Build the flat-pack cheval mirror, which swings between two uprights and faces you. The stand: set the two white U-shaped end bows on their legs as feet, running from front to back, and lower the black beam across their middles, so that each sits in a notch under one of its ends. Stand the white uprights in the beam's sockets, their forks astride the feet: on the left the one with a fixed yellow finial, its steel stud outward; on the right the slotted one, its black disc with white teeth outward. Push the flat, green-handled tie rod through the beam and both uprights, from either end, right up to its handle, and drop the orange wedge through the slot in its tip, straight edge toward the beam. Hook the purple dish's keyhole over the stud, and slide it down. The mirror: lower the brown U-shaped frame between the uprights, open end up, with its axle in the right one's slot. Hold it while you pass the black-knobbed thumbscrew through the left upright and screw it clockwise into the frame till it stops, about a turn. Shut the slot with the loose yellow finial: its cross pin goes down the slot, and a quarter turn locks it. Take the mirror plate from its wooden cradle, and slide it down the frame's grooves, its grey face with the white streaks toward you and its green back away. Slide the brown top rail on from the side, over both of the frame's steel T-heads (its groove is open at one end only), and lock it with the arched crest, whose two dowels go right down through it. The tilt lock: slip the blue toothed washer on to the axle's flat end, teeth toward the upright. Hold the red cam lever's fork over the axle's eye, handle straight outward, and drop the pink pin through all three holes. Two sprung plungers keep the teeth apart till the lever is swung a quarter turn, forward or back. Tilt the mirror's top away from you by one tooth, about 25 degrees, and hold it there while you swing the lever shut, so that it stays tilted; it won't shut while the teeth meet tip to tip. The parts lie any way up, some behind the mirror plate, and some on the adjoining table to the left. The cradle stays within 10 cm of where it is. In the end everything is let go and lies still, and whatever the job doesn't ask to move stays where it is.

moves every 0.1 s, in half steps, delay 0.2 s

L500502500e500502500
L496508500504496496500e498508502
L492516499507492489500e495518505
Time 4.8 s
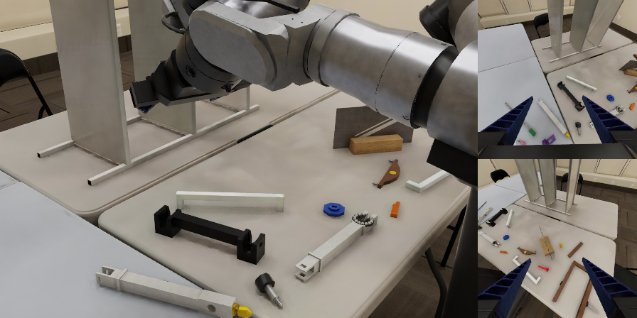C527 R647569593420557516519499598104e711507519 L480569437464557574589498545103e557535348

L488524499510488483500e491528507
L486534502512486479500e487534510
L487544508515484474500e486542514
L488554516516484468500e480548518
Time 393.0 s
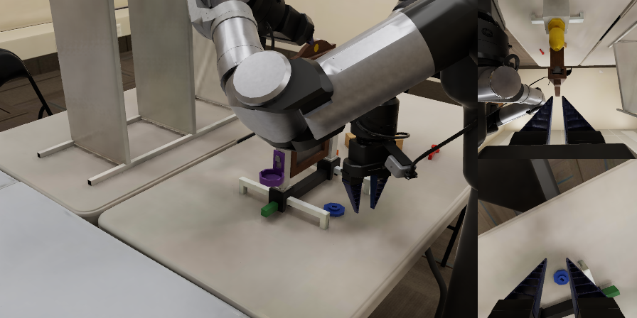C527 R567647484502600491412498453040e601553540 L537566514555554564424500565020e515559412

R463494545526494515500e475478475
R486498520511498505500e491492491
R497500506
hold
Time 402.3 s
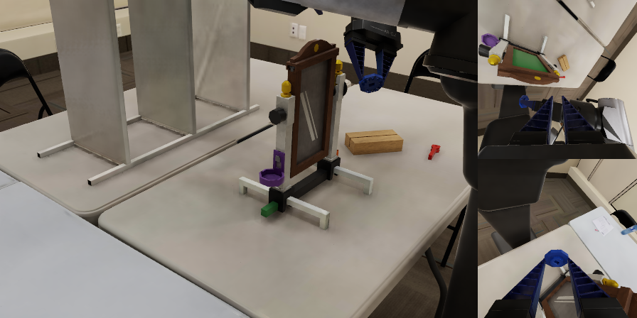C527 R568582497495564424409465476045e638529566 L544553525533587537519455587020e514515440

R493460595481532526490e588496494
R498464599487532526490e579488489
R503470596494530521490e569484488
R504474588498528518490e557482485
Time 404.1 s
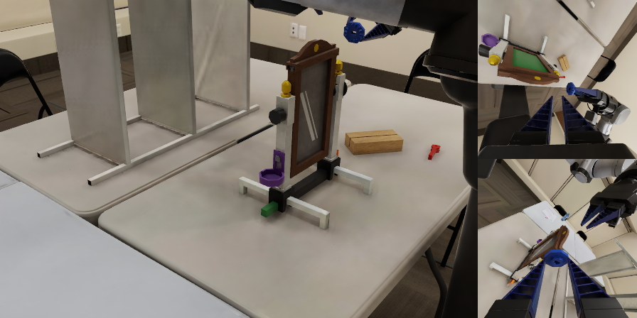C527 R566569542436528429437428529045e672531562 L544553525533587537519455587020e514515440

R511632521484520504490e495590478
R511588509490514501490e500556482
R508538501496506498490e501522492
R502506502
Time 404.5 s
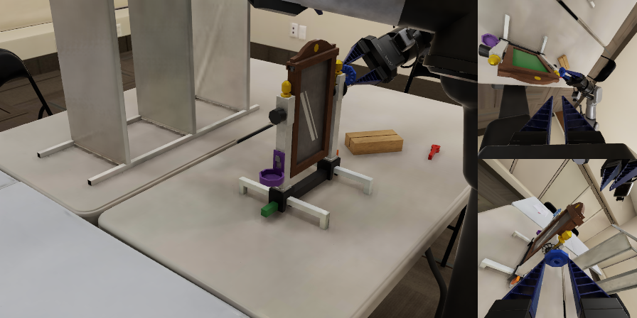C527 R566596547426516435446428544045e669549560 L544553525533587537519455587020e514515440

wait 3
R498498498
R496498496
R493498493500502498490
R495498495
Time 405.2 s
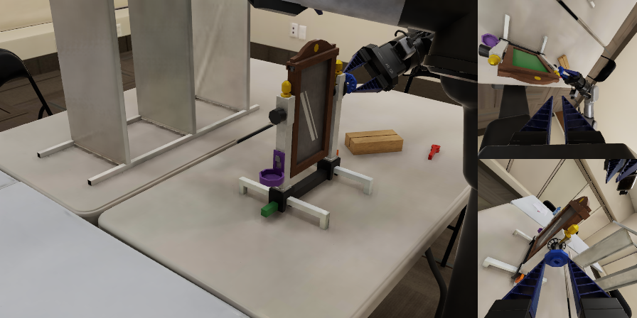C527 R567598547425516436446429546045e670551559 L544553525533587537519455587020e514515440

R500498496
hold
hold
hold
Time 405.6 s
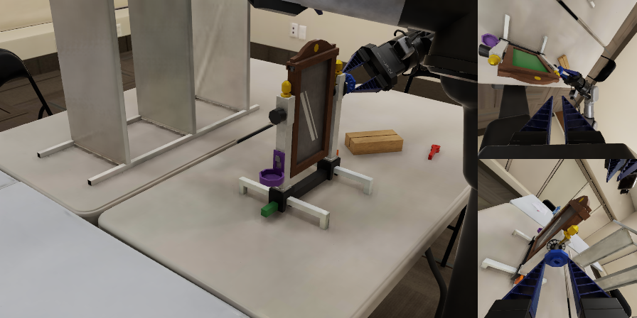C527 R566598547424516437446429546045e670551559 L544553525533587537519455587020e514515440

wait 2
R500500496
R497500494
R495500495
R495500495
R495500493
R495500493
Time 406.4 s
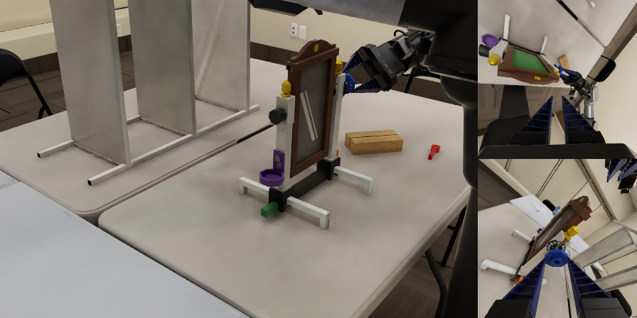C527 R565598546424517437446430546045e670551559 L544553525533587537519455587020e514515440

R495500493
R495500493
R493500491
R493500491
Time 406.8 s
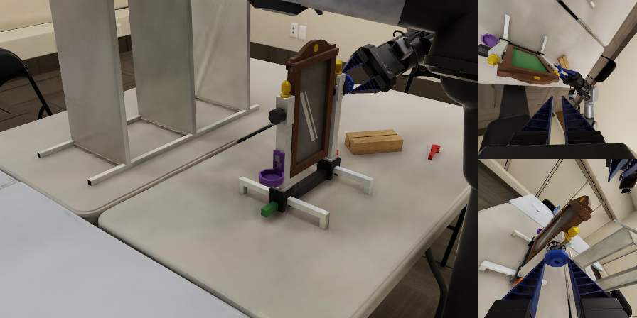C527 R564598545424517437446430546045e670551559 L544553525533587537519455587020e514515440

R493498491
R495498493
R495498493
R495500493
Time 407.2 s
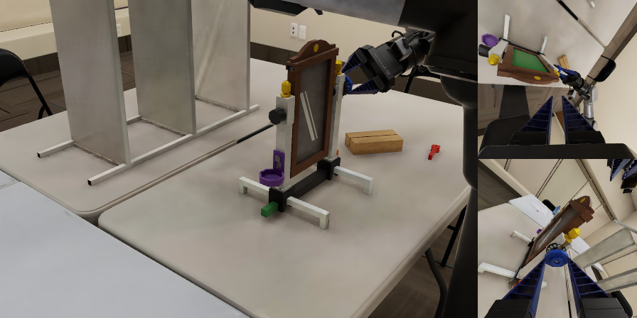C527 R563598544424517437446430546045e670551559 L544553525533587537519455587020e514515440

R493498491
R493498491
R493498491
R495498493
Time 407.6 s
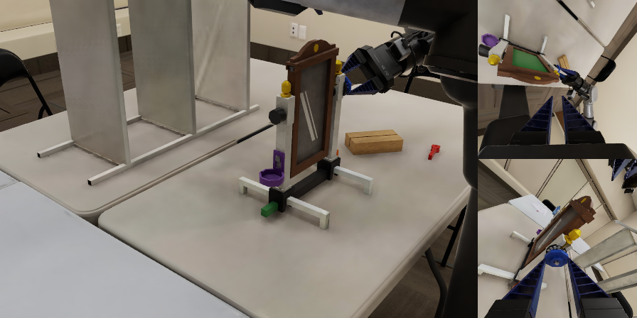C527 R562598543424517437446430546045e670551559 L544553525533587537519455587020e514515440

R495498495
R495500495
R495498493
R495498493
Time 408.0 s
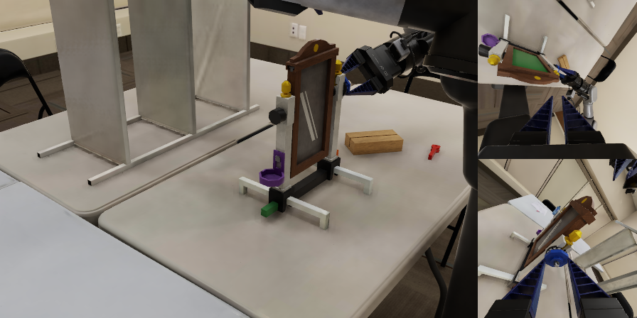C527 R562598542424517437446430546045e670551559 L544553525533587537519455587020e514515440

R497500494
R498500496
R498500496
hold
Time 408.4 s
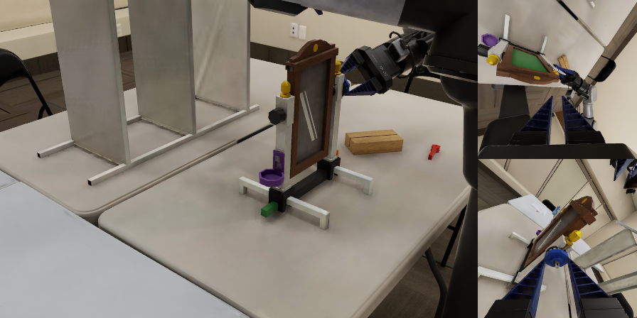C527 R561598541424517437446430546045e669552559 L544553525533587537519455587020e514515440

hold
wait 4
R500500500500500500514
R500500500500500500512
R500500500500500500509
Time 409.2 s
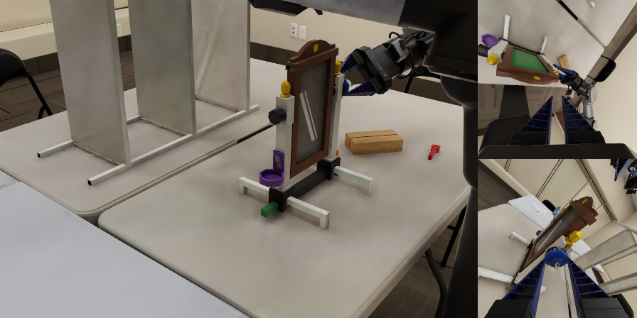C527 R561598541424516437446430546046e669552559 L544553525533587537519455587020e514515440

hold
hold
hold
R507498505
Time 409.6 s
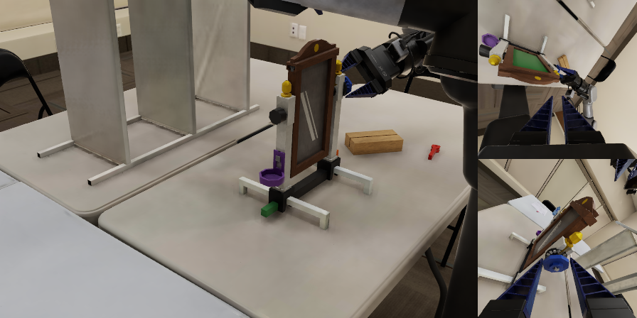C527 R561598541424516437446430546055e669552559 L544553525533587537519455587020e514515440

R513498511
R514498514
R512498515
R512496513
R509498511
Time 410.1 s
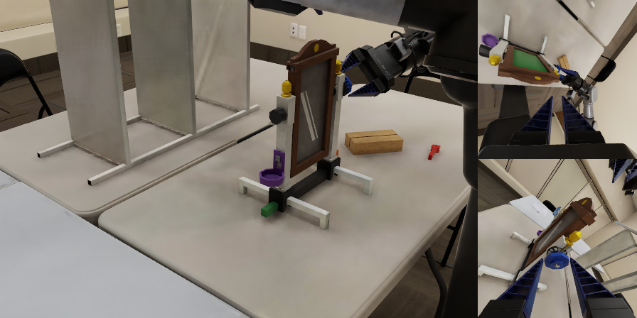C527 R563598542425516436446430546055e670551559 L544553525533587537519455587020e514515440

R507498509
R507498509
R509498509
R507498509
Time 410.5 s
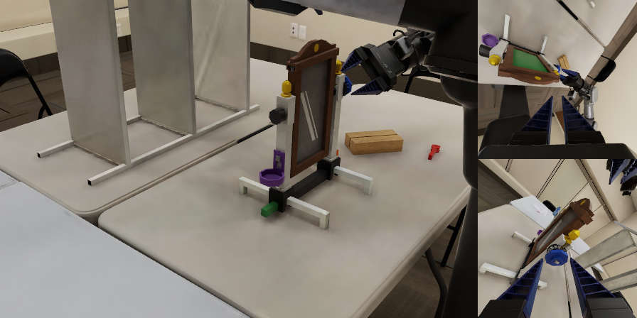C527 R565597544425516436446430546055e671550559 L544553525533587537519455587020e514515440

R507498509
R507498509
R507498509
R507498507
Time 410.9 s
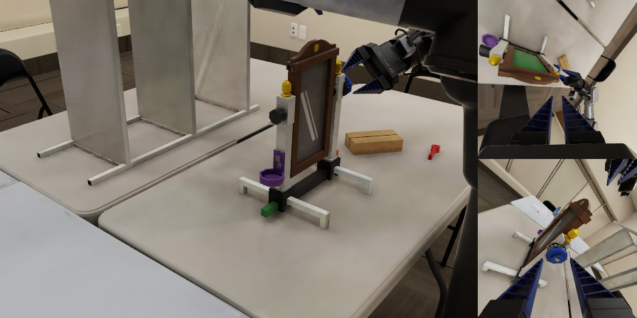C527 R566597545425516436446430546055e671550559 L544553525533587537519455587020e514515440

R507498507
R507498507
R507498509
R507498509
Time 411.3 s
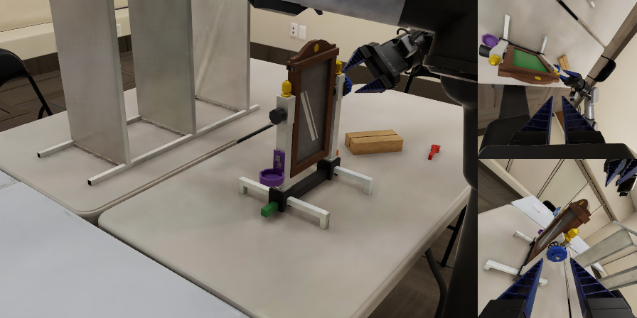C527 R567597546425516436446430546055e672549559 L544553525533587537519455587020e514515440

R505498509
R505498507
R502498504
hold
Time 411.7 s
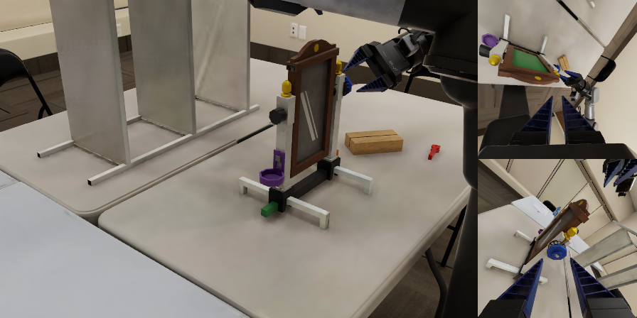C527 R568597547425516436446430546055e672549559 L544553525533587537519455587020e514515440

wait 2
L481514492502498498500e492510485
L436548469504496496500e476532450
L388588435503494494500e467554411
L372612408501492494500e471560393
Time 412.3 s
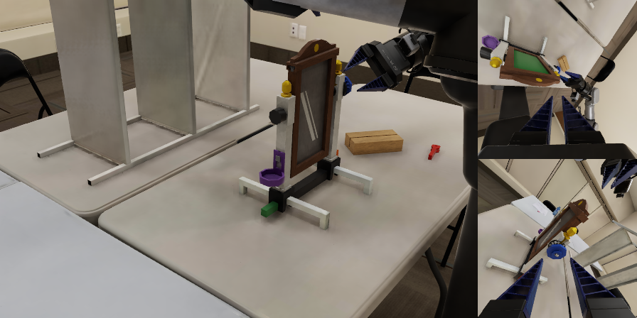C527 R569597547424516437446430546055e672549559 L541555524534586539518454587020e513517436

L390608402500492496500e482550397
L433574427e494530430
L476530469e498510470
L499506494
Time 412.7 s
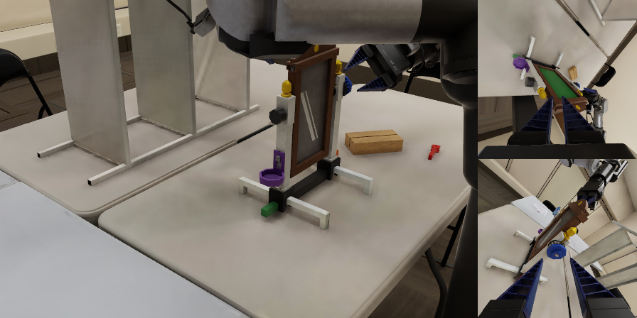C527 R569596547424516437446430546055e672549559 L518575507534585541514452587020e508527418

L502500500
hold
hold
L496530484498500502500e500508484
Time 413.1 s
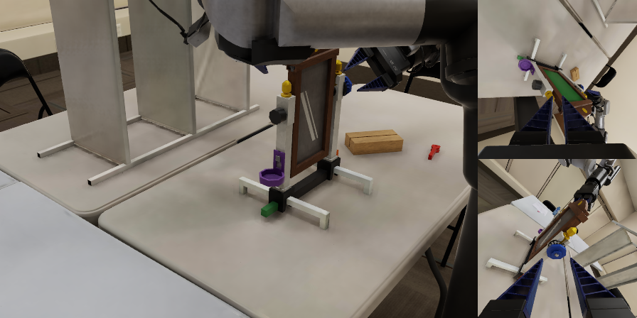C527 R569596547424516437446430546055e672549559 L516577505534584541513452587020e508529414

L492592449496504504500e502526451
L498642414495508505500e506538429
L509620418492506501500e507530439
L509554459e505514473
L503510492
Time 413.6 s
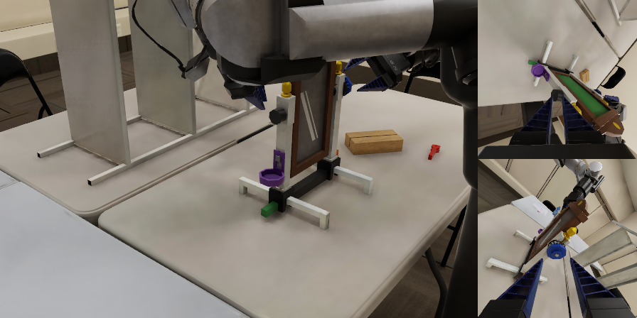C527 R569596547424516437446430546055e672549559 L515593496533586540517453587020e508532407

hold
hold
hold
L500500504500500500480
L503500508500500500480
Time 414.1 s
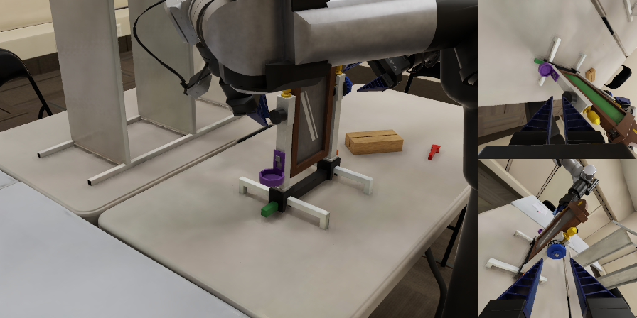C527 R569596547424516437446430546055e672549559 L516600491534586537518455588020e508534404

L503500510500500500493
L503500510
L503502508
L503500506
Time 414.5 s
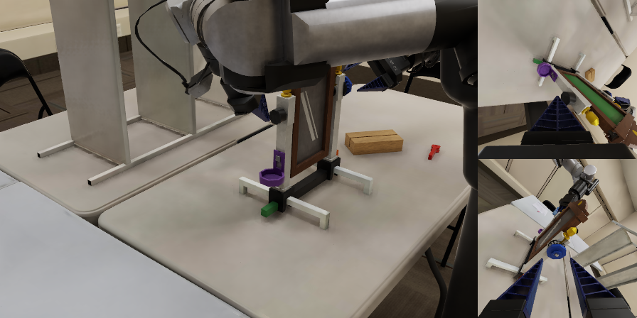C527 R569596547424516437446430546055e672549559 L517600492534586537518455587000e508534405

L505500507
L505500509
L507500509
L507500509
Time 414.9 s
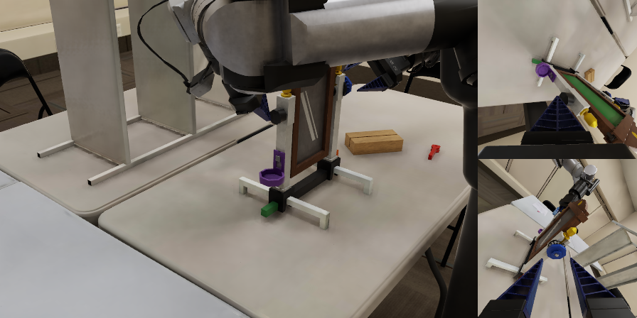C527 R569596547424516437446430546055e672549559 L517600493534586537518455588000e508535406

L509500507
L509500507
L507500509
L507498509
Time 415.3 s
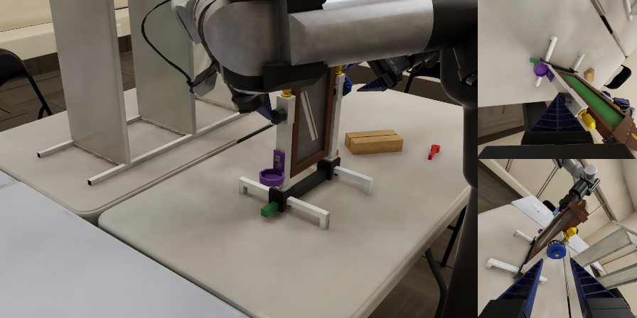C527 R569596547424516437446430546055e672549559 L519600495534586537518455588000e508535407

L505498505
L502500504
hold
hold
